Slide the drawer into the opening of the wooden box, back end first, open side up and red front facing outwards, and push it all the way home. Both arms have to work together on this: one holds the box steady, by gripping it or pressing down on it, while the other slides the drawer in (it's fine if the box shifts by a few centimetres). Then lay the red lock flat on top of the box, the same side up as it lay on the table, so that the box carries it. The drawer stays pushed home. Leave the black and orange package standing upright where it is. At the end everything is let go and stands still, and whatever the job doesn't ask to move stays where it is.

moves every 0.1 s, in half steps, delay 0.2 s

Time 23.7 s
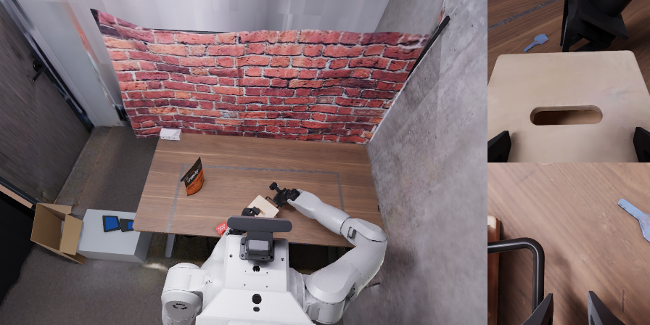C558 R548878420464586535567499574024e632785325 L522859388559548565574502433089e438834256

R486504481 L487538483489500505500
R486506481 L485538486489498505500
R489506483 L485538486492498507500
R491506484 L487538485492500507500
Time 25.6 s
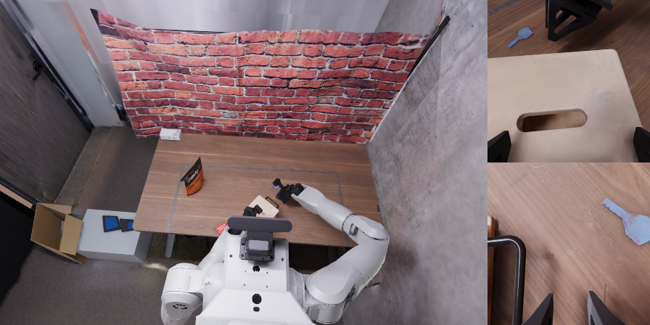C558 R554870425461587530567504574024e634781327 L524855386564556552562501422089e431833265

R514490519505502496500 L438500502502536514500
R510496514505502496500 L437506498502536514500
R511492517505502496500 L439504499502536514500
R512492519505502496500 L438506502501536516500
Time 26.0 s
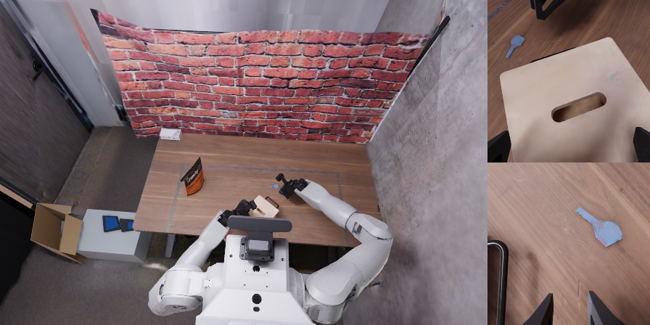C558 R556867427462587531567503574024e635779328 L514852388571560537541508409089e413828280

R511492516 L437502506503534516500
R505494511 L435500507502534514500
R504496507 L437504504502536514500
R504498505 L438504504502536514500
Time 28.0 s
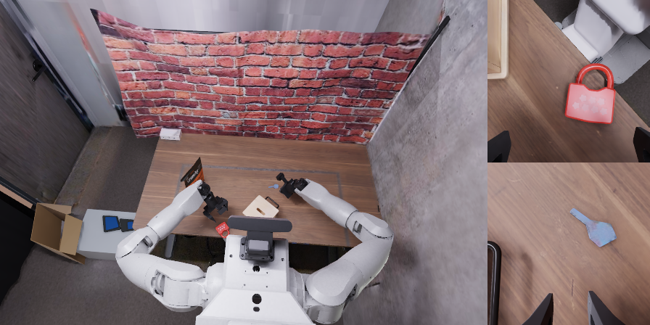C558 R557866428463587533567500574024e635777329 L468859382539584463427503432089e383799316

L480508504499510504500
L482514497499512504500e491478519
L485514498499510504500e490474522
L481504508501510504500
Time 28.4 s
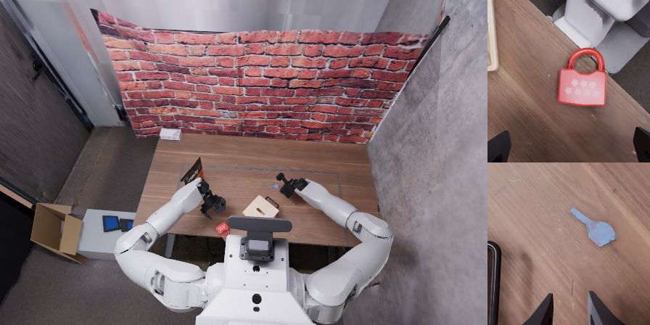C558 R557866428463587533567501574024e635777329 L465860383534586461423501437089e382796319

L480496518503508503500
L483502507501506504500
L490504501e493484511
L493504498e492484509
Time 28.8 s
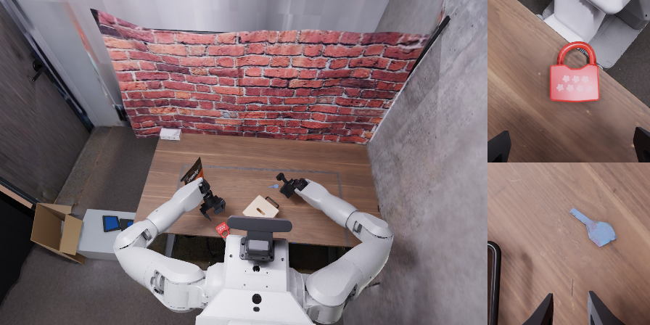C558 R557866428463587533567500574024e635777329 L463860385530587460419501441089e381794322

L491498505
L491492511
L493496504
L495502497
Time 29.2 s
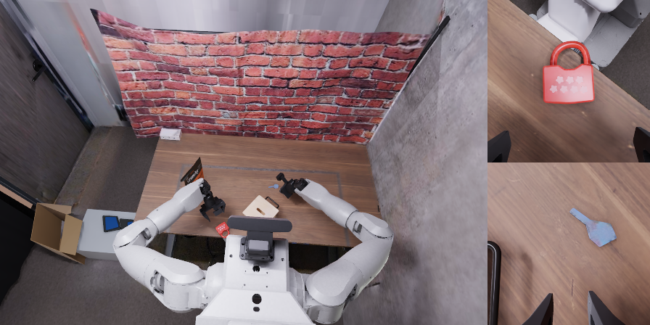C558 R557866428463587533567500574024e635777329 L462861384529587459418500442089e381793323

L499502496
hold
hold
hold
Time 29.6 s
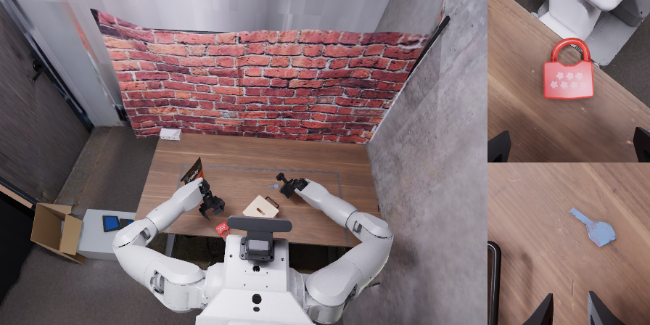C558 R557866428463587533567500574024e635777329 L462861384529587459418500442089e380792323

L509526489
L516552476
L514548477
L520554469496504501500
L523556472e515514500
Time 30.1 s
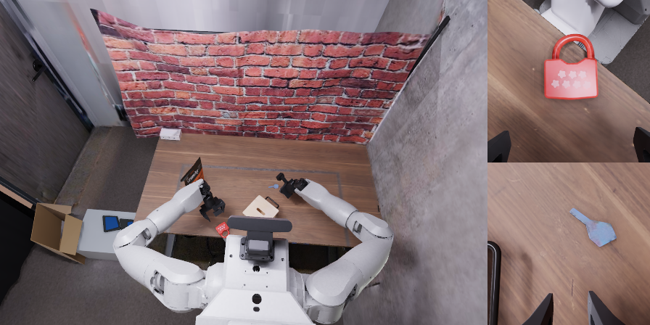C558 R557866428463587533567500574024e635777329 L463867382529587460419500442089e381794322

L522544481e511510503
L516536483
L514530492
L515532487
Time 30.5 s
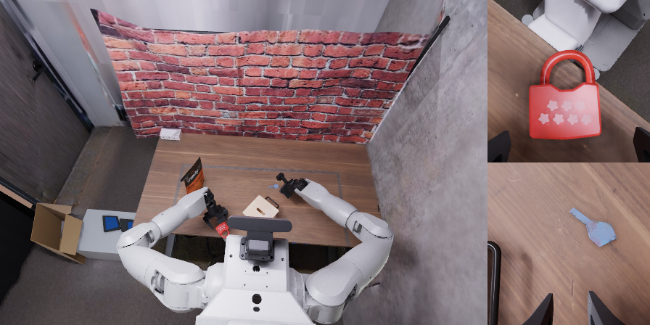C558 R557866428463587533567500574024e635777329 L466877376528586458418499443089e383797321

L514528485
L511526482
L508520485
L510516491
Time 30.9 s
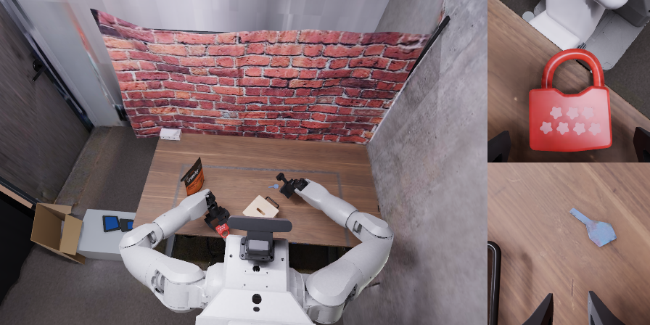C558 R557866428463587533567500574024e635777329 L468881375528587459418499443089e385798321

L508516493
L510516491
L509518489
L507514489
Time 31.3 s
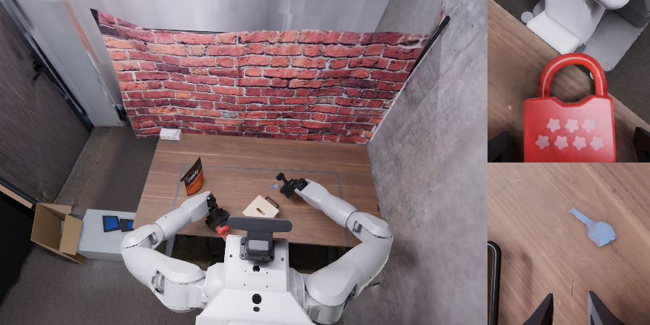C558 R557866428463587533567500574024e635777329 L469883375528587459418499443089e386800321

L504508493
L503504497
L504502499
L504502499
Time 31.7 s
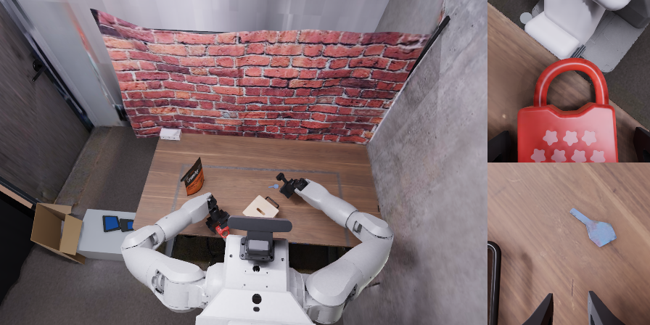C558 R557866428463587533567500574024e635777329 L469885373528587459418499443089e386800320

L504502499
hold
hold
hold
hold
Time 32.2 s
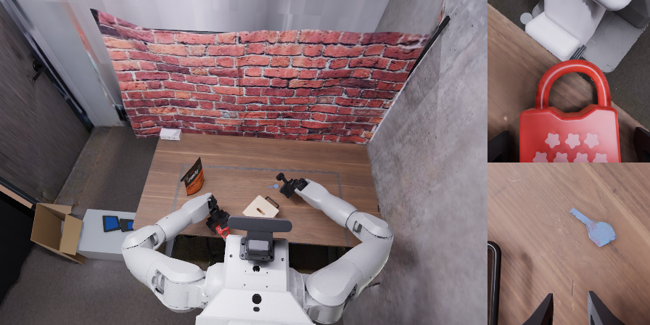C558 R557866428463587533567500574024e635777329 L470885373528587459418499443089e386801320

L500500500502500499460
L500500500500500500460
L499500498500500500460
L500498500500500500460
L499498498500500500460
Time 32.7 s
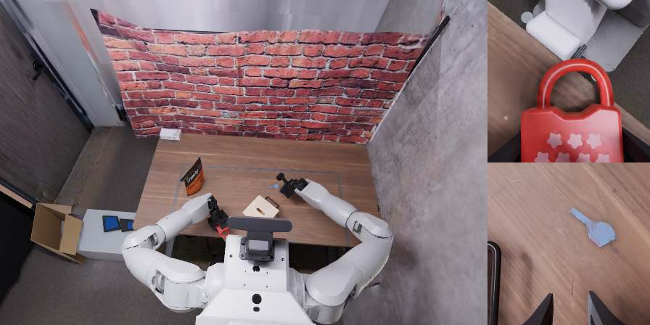C558 R557866428463587533567500574024e635777329 L470885374528587459418500443065e386801320

L500500500500500500460
L511460507500498500490
L523420514500494500490
L533394519501484498490
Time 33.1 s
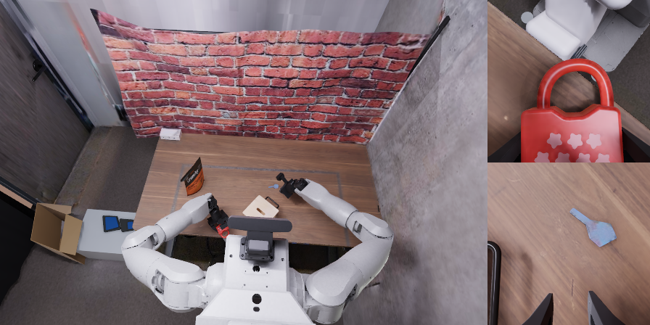C558 R557866428463587533567500574024e635777329 L470885373528587459418499442065e386800320

L529390533504474499490
L529398529502468499490
L533406521501470502490
L556418521502470499490
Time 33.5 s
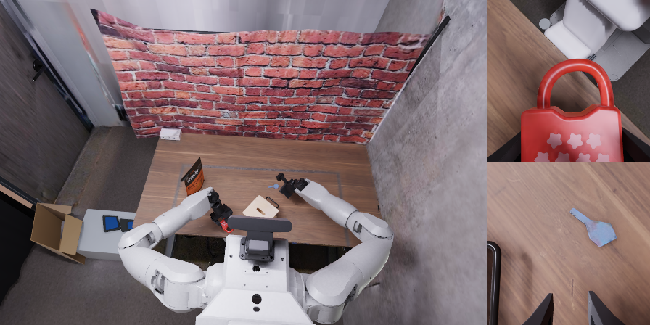C558 R557866428463587533567500574024e635777329 L477864377535587464429500429065e384797322

L573426526502470499490
L579450527501474498490
L583468521501478498490
L574478518501482498490
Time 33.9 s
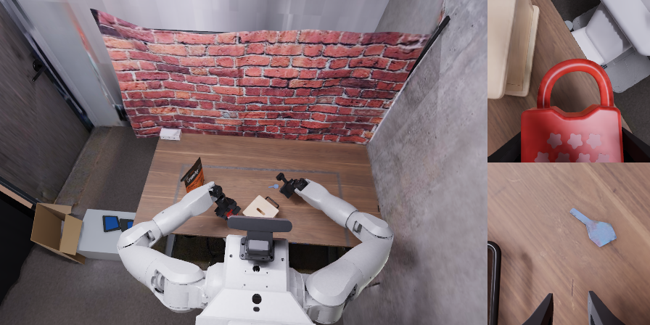C558 R557866428463587533567500574024e635777329 L488851382541587473446498416065e386797324

L574486516501482498490
L577492519502480499490
L573494520502480499490
L575494520501480498490
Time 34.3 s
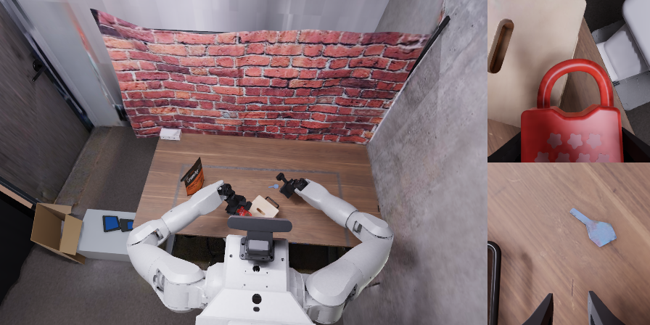C558 R557866428463587533567500574024e635777329 L502849385545587479459499409065e394802328

L575496520501480498490
L570496519499482498490
L556510513499488498490
L539524511e541526498
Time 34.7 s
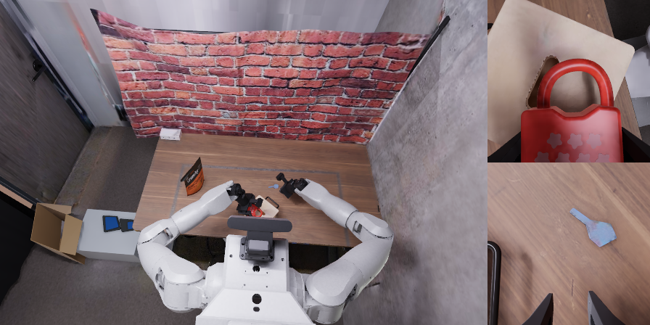C558 R557866428463587533567500574024e635777329 L516849388548587486473499404065e403807330

L526530509
L520528503500498500490
L518518499
L515514502
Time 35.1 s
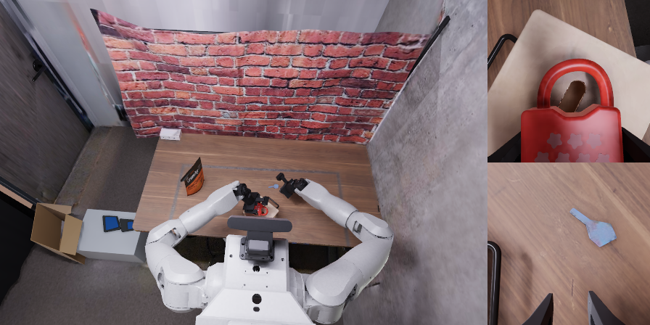C558 R557866428463587533567500574024e635777329 L521854391548587488476500403065e410810331

L511508503500498500490
L505510503
L502512499
L502516499
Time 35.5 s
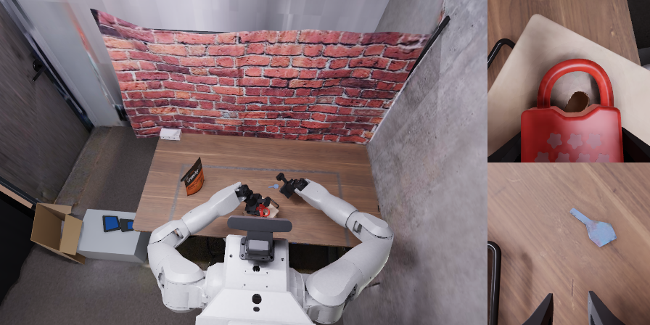C558 R557866428463587533567500574024e635777329 L523856391549587488477500403065e412812330

L502516499
L502510499
L502506499
L502506499
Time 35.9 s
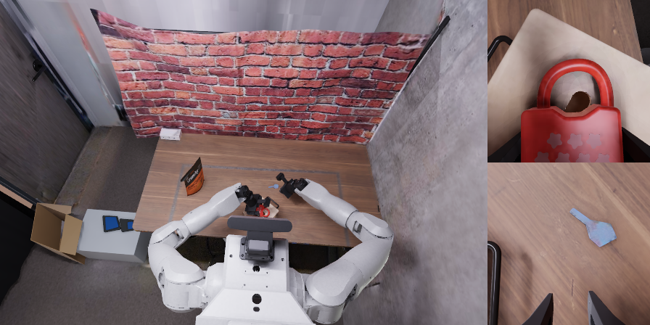C558 R557866428463587533567500574024e635777329 L523857391549587488477500403065e412812330

L500506500
L500506500
L500506500
L500506500
L500506500
L500506500
L500506500500500500526
L500506500500500500526
L498506499500500500523
L499496498500500500505
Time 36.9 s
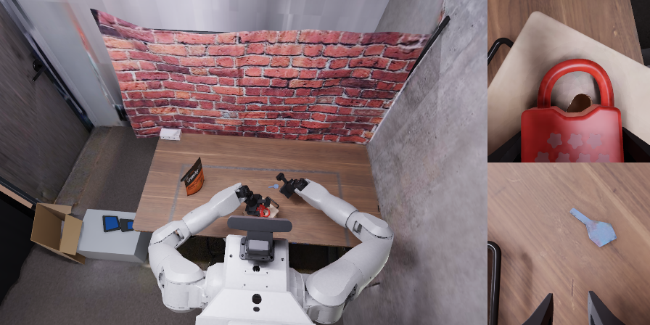C558 R557866428463587533567500574024e635777329 L524859392549587489477500403085e412812330

L501494502
L501494502
L501496502
L485458505
L469420507
L458396514
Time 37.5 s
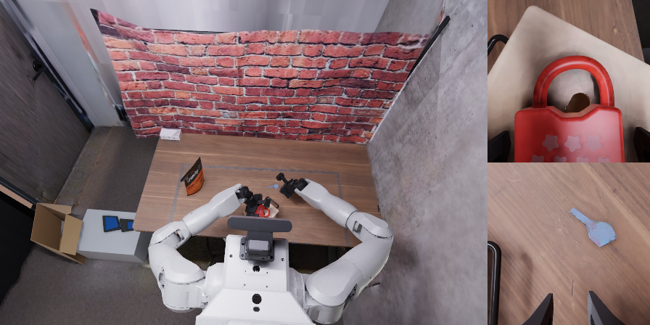C558 R557866428463587533567500574024e635777329 L524858390548587488477499403090e411811330

L454392526
L472436517
L488478503
hold
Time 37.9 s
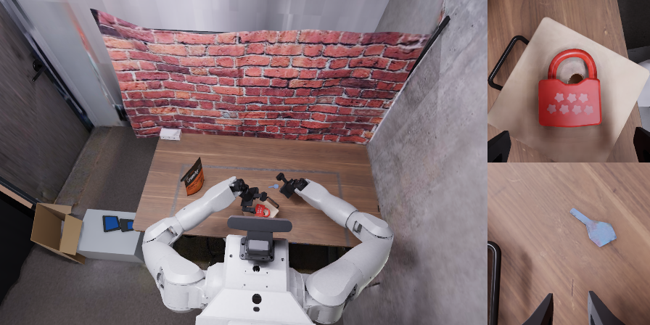C558 R557866428463587533567500574024e635777329 L516838394549587490477501403090e406807333

L502508491
L501504496
hold
hold
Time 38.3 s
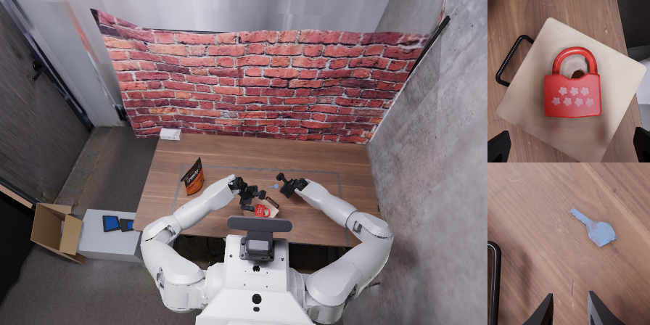C558 R557866428463587533567500574024e635777329 L516839393548587490477501403090e404805333

hold
hold
hold
hold
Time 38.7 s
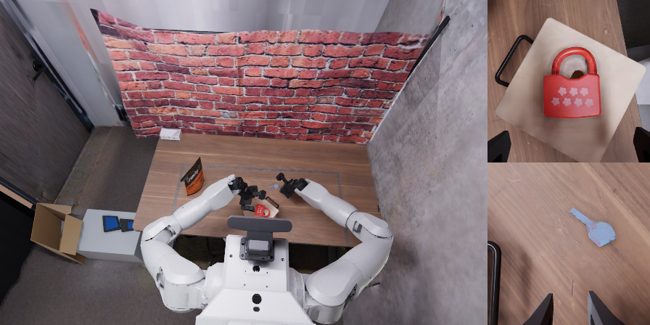C558 R557866428463587533567500574024e635777329 L516839393549587489477501403090e404805333

hold
hold
hold
hold
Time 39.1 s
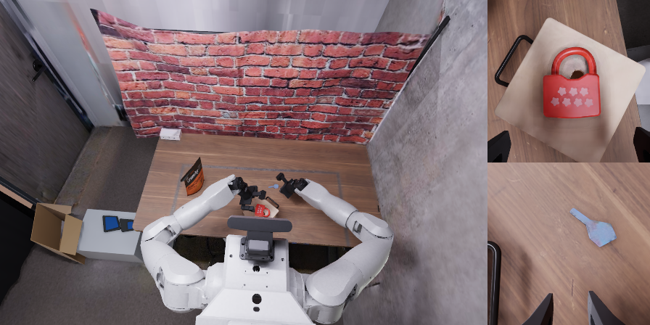C558 R557866428463587533567500574024e635777329 L516839393549587489477501403090e404805333

hold
hold
hold
hold
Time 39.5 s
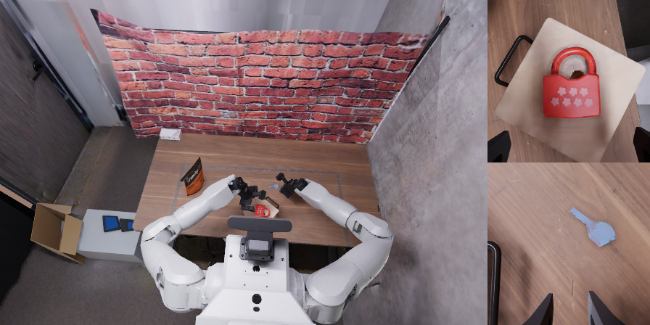C558 R557866428463587533567500574024e635777329 L516839393549587489477501403090e404805333

done
